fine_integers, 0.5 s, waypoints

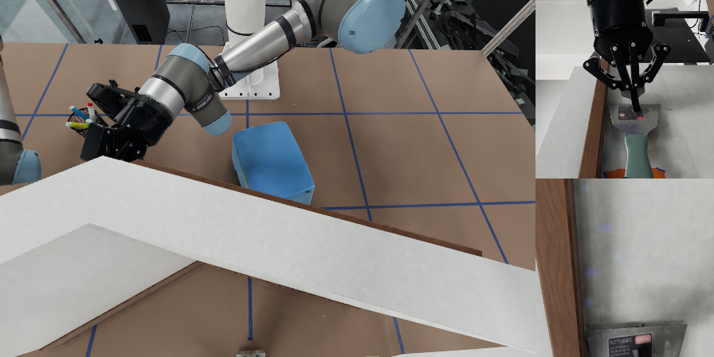R 747 -362 352, 66 73 -19, -15 -12 -98, 0. L 657 -245 359, 90 -43 -5, -4 4 -100, 26. Camera 803 9 703, -41 7 -91, 6 100 5
74726,-36199,35169,-16638,6679,-5105,39,65704,-24485,35882,-9749,15778,-14896,2633

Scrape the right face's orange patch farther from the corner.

72654,-32796,34979,-16813,6700,-5183,1,63536,-21188,35797,-9724,15666,-14836,47
